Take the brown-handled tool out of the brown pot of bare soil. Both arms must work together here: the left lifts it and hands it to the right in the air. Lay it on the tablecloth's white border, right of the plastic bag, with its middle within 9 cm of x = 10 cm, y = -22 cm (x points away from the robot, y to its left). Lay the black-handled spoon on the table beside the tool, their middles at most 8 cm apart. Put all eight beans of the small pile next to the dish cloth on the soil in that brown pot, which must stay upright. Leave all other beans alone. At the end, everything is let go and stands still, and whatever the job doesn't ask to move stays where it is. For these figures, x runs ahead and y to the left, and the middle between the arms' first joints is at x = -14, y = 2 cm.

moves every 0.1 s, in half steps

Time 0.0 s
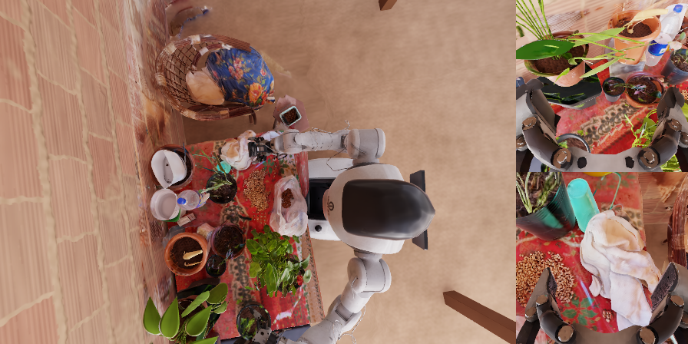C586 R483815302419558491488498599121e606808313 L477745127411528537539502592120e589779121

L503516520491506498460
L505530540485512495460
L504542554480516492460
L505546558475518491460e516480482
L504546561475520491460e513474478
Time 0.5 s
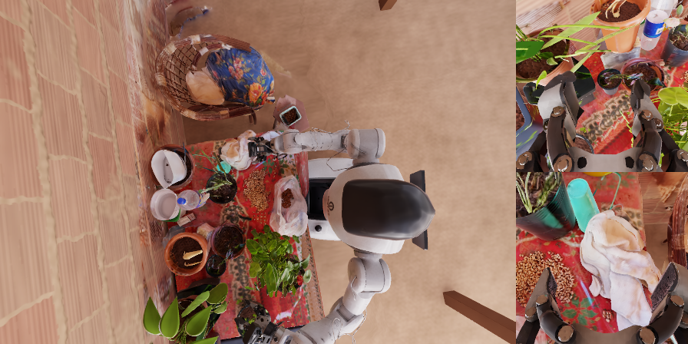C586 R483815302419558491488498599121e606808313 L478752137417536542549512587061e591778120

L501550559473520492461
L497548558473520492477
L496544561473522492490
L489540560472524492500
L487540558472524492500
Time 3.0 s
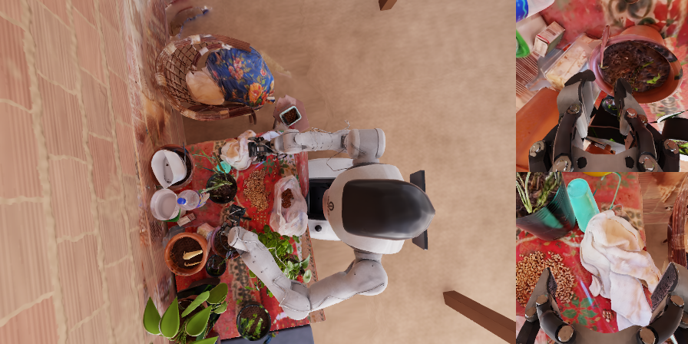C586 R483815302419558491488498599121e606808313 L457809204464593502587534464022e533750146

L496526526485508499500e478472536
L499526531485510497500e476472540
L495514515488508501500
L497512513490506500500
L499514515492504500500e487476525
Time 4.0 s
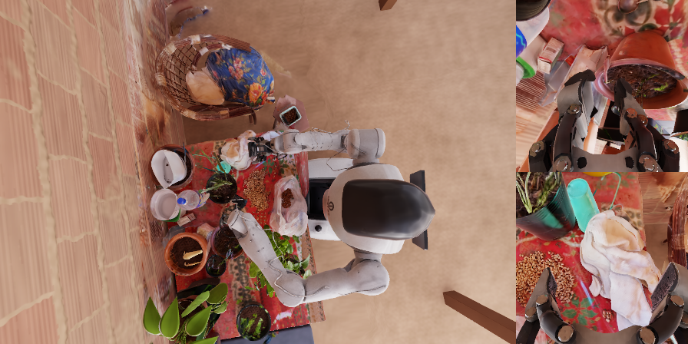C586 R483815302419558491488498599121e606808313 L457817213466594491583526451022e527743159

L499506506e492460518
L493496496
L495496497
hold
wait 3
L495518497498500499500
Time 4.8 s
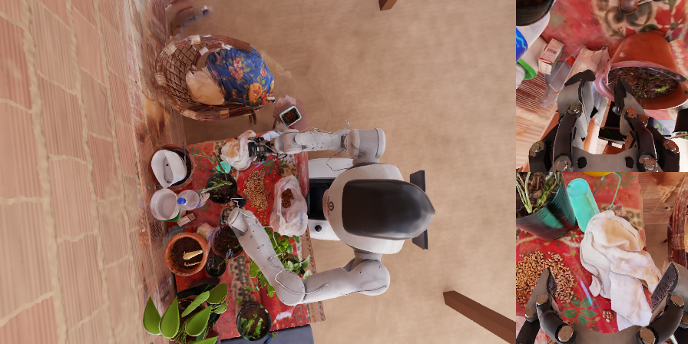C586 R483815302419558491488498599121e606808313 L456817214465593490583526450022e526738161

L493532496497500497500
L499540494497500495500
L501524496e496486519
L499520496497500497500e494476520
L490512492
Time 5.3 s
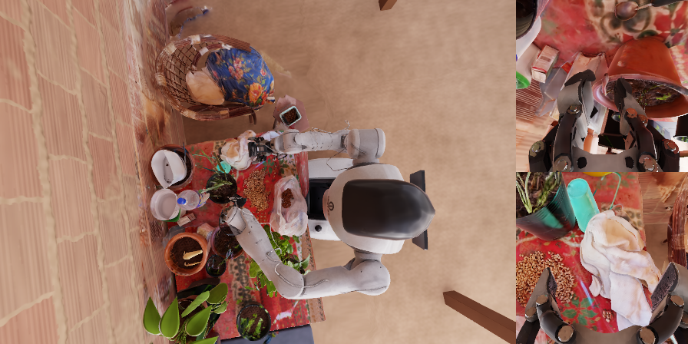C586 R483815302419558491488498599121e606808313 L455824213468594488583522450022e525738166

L494514493
L497516497498500499500
L500520498e497490521
L500520498e497484523
L494510491494500501500
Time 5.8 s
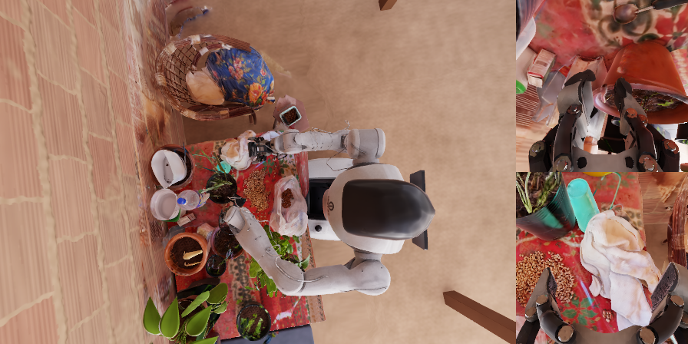C586 R483815302419558491488498599121e606808313 L454828212468594487584521449022e525737170

L496504493
hold
hold
hold
L500502500500500498478
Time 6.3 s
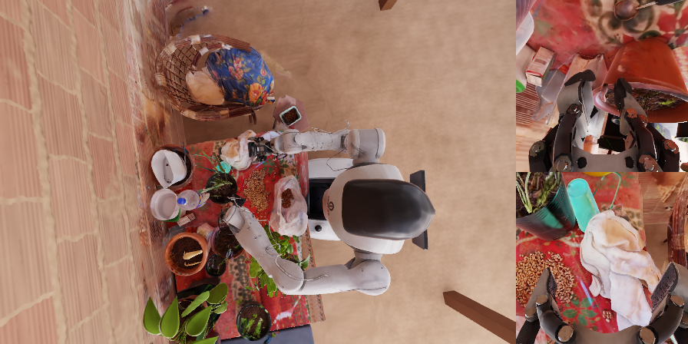C586 R483815302419558491488498599121e606808313 L454828212468594486584521449016e525736170

L500502500500500498478
L502504500502500500490
L502502500500500500492
L502502500500500498492
L500502502500500500493
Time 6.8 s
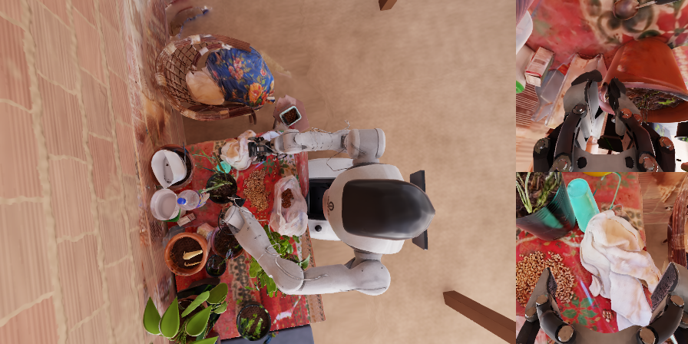C586 R483815302419558491488498599121e606808313 L454828212469594485584520449008e525737171

hold
hold
hold
hold
R500500500500500500460 L507474503
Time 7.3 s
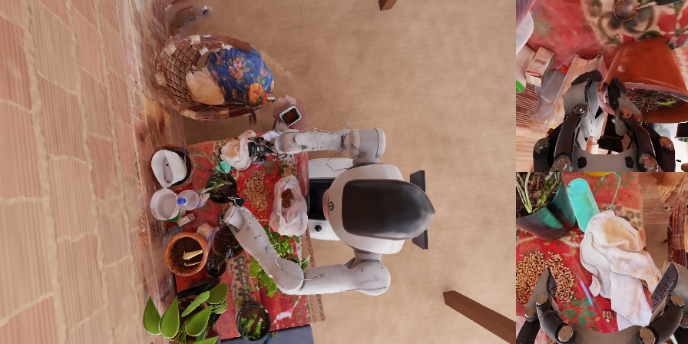C586 R483815302419558491488498599121e606808313 L454828212468594486584521450008e525737171

R500500500500500500460 L513448505
R500500500500500500460 L518428506508494498493
R500500500500500500460 L528426504513488495493
R500500500500500500460 L516448500510490498493e506450480
R500500500500500500469 L519460502513488495493e508454480
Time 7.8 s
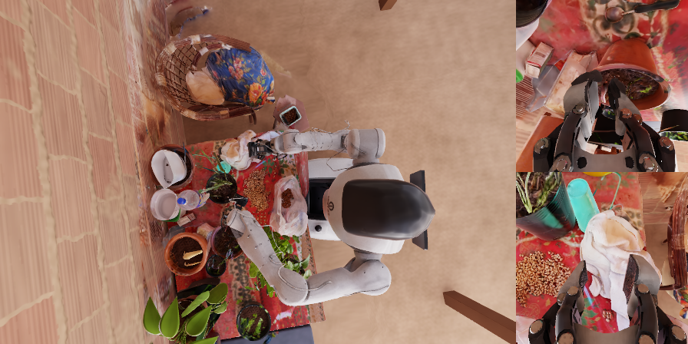C586 R483815302419558491488498599041e606808313 L462816214475597492589519458008e526726163

R500500500500500500484 L532460495518480490493
R500500500500500500494 L528454498521476491493
L524452505522476491493
L519452512522478489493
L513450511522476489493
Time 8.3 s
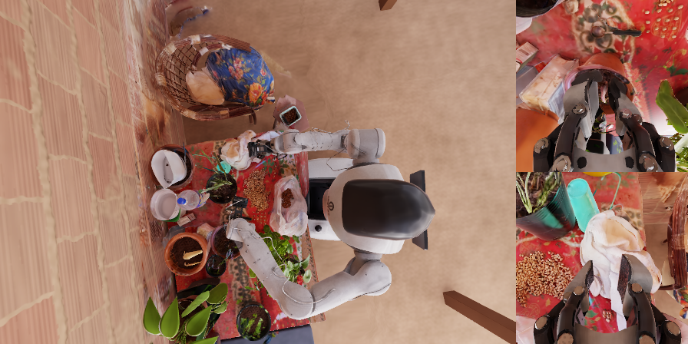C586 R483815302419558491488498599031e606808313 L470806215488599507597513481008e528720155

L508448519522476491493
L504448518522476491493
R501478485492494502500 L501448522522476489493
R503456470486488501500 L497448521522476489493
R503438469484486502500 L493450522521478491493
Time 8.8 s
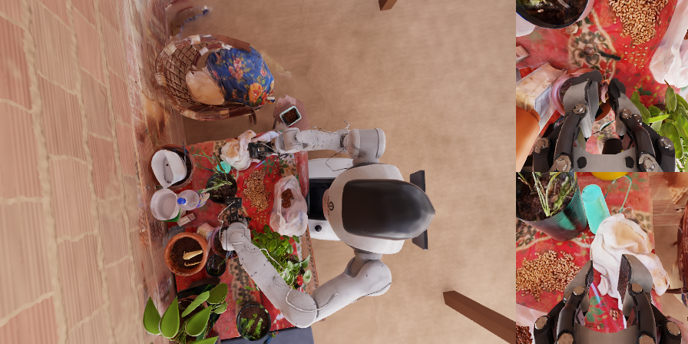C586 R483810297420557482482505598031e604808313 L473795221496596526600503505008e530718152

R502434465482484504500 L492456518519480492493
R500442471485486506500 L493464516515486492493
R501444469484486504500 L493464514513484493493
R502440465482484502500e470494521 L492460518515482492493
R501444469482486504500e474492529 L491462516515484492493e501508494
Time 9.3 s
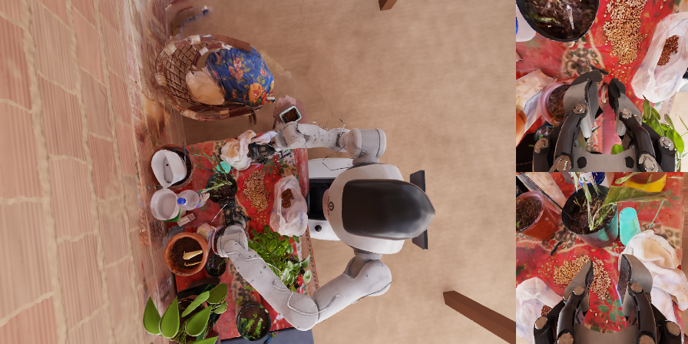C586 R484795287423551461468521592031e597807315 L473786226500592539598492519008e531717150

R501448469484488504500 L491462516515484492493e501510494
R503446458482486502500 L495464522516482490493
R501448461484486504500e471490527 L494468518514484491493
R501452461484486504500e474486537 L495468515515484492493
R504454454484484502500 L495464515516482490493
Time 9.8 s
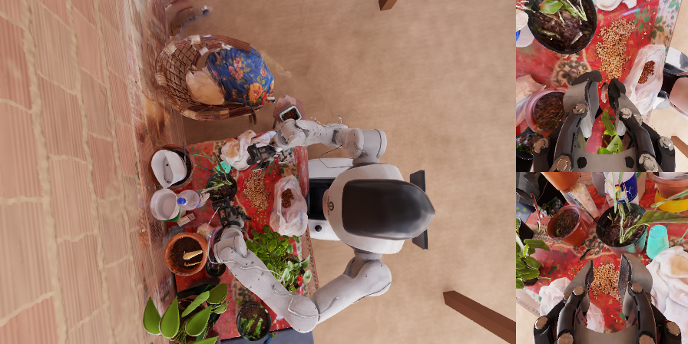C586 R485784278428543446457533584031e592806320 L472779231500586551593481531008e531719149

R502458456484486502500 L498466517514486491493
R501458452484486502500e471490517 L495468515513484493493
R502456446482484502500e470486521 L496466517514482491493
R501462452486484501500 L499468515514486491493
R501462452484484502500 L499468515515484492493
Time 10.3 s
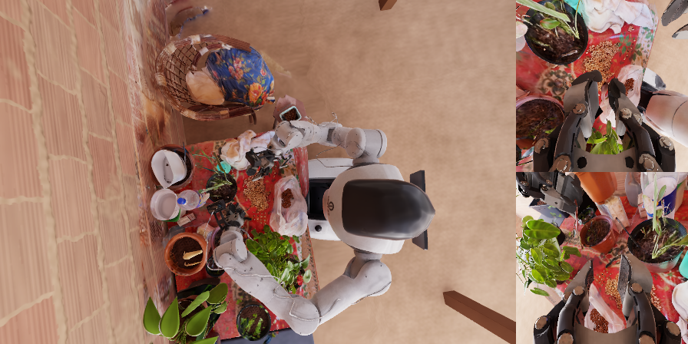C586 R486773266436532431445544571031e584804321 L472771236500579562586468540008e532719147

R502458448482484502500 L499468515514482491493
R503462452484486502500e475490506 L503470514514486491493e505512487
R501478471492492502500e487488522 L502482508509492496493e502512489
R500480471492492502500 L504474509513488493493
R502468456486488501500 L506460517518480488493
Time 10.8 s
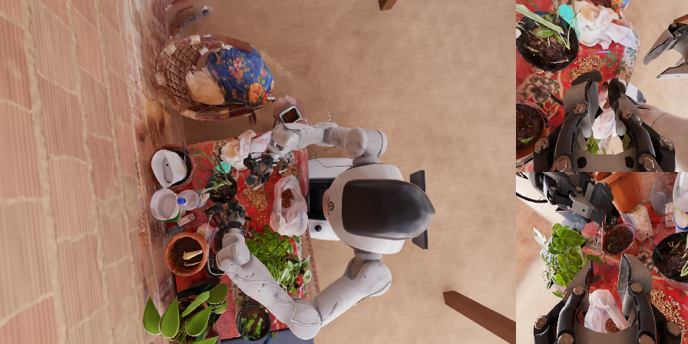C586 R486764254444521420437552558031e579803321 L473764240496569572575455548008e533721143

R501476471490492500500 L505466511514484491493
R500492490 L504480507509490496493
Re498494517 L503486505507492496493
Re499492521 L503484505507494494493
L501488504505496497493
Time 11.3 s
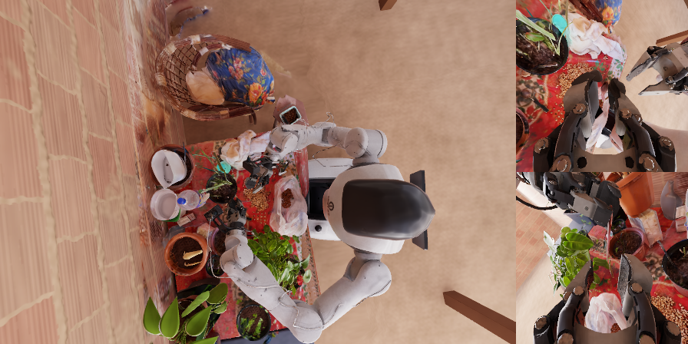C586 R486762252446519418436554554031e577802321 L474759242494564577568447550008e535721140

L500492500
hold
hold
hold
hold
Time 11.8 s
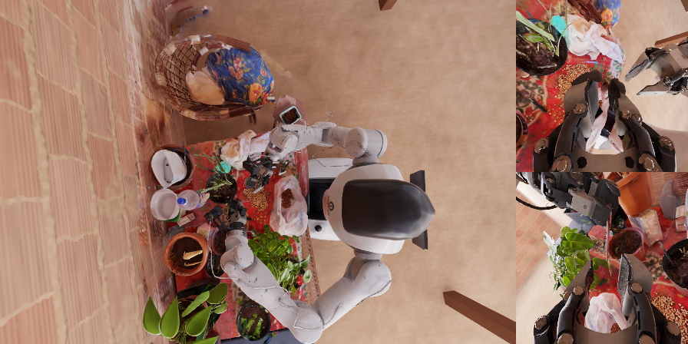C586 R486762252446519418436554555031e576802321 L474759242493563577568446550008e535721140

hold
hold
R490504484
R481508470
R481510463
R482508467
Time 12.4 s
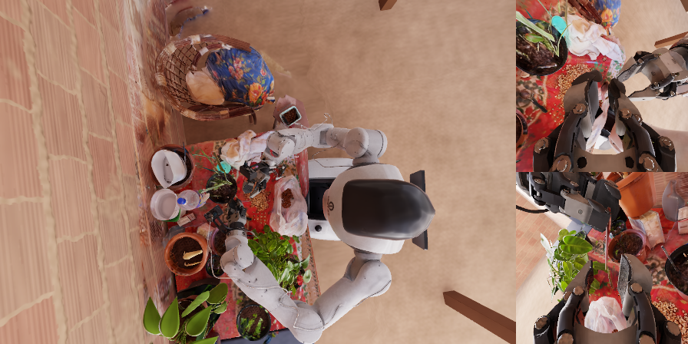C586 R483763247446519418436554555031e574802319 L474758242493563577568446550008e535721140

R485506473
R492504483
R493502487
R491502488
R493502487
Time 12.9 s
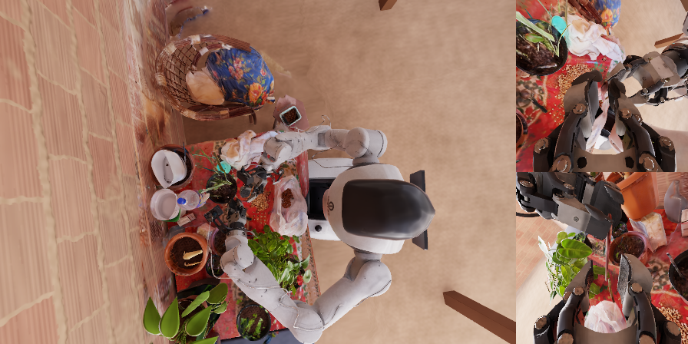C586 R481765242446519418436554555031e572801316 L474758242493563577568446550008e535721140

R493504487
R493504487
R493502487
R494500491
R497500497
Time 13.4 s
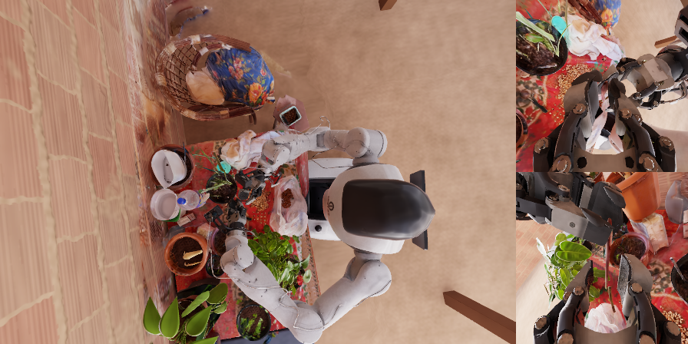C586 R479765239446519418436554554031e571801315 L474758242493563577568446550008e535721140

hold
hold
hold
R500500498499500502470
R500500498499500502470
R500502500500500500483
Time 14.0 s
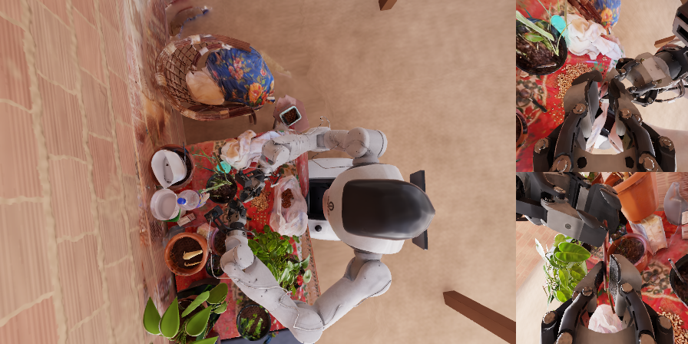C586 R478766240445518418436554555006e571802315 L474758242494563577568446550008e535721140

R503498497500498500495
R503498497
R503498497
R503498497
R503498497
R503498497
R503498497
R503498497
R503498497
R503498497
R503498497
R503498497
R503498497
R503498497
R503498497
R503498497
R503498497 L498502500500498500528
R503498497 L498502500500498500528
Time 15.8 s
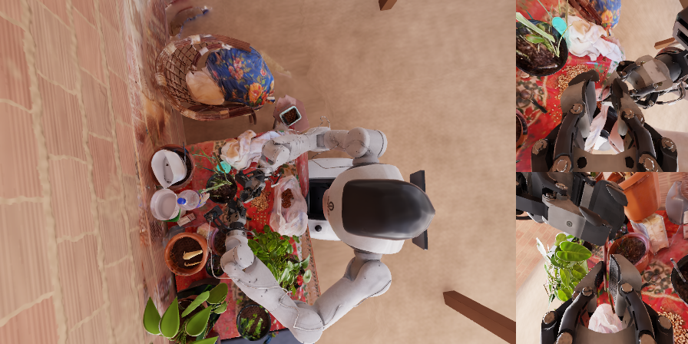C586 R479765239446518418435554554006e571801315 L474758242493563578568446550022e535721140

L502502500500500500520
R497502503
R497502503
R497502503
hold
L503482477
L504464454
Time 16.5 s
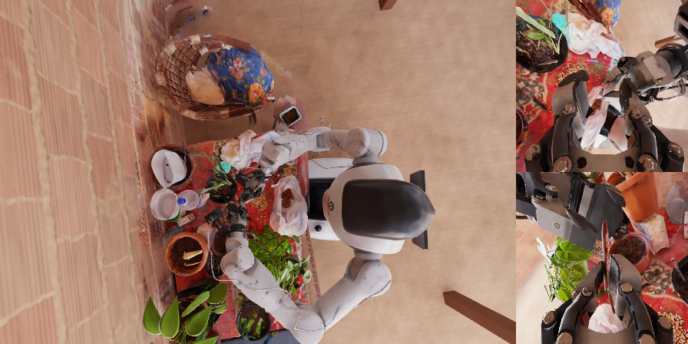C586 R479765239446518418435554554006e571801315 L474757239493563577567446550034e537721138

L498464466
R514496524 L509468467
R529492545 L520466454
R536510551508492500496 L526462443
R539530546516482500496 L535468447
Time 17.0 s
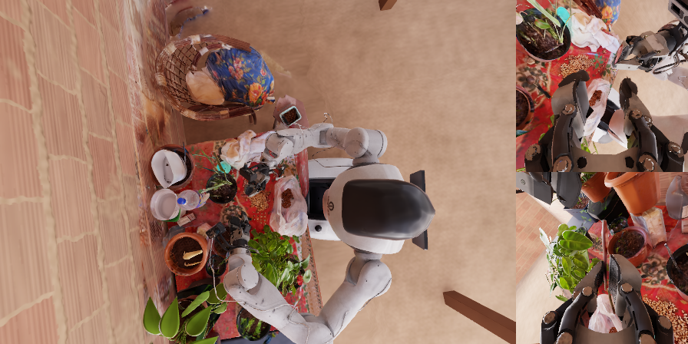C586 R485766247450521416432551553006e574801321 L479749227493563577567446550034e543719129

R534544541520480499496 L542476449
R531552538522478499496 L544480451e541512458
R533554536522476499496 L546482450e543516457
R531552536522476499496e504462571 L548484452
R530552534522478499496e504454577 L546486452
